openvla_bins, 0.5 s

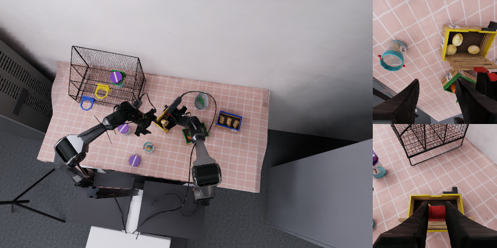R -89 -47 1127, -55 -23 80, 63 -74 23, 22. L -168 13 1081, 29 31 91, 56 -82 10, 49. Camera 1212, 1 -29 -96

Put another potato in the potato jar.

128 128 128 128 128 128 0 147 88 155 141 133 132 127
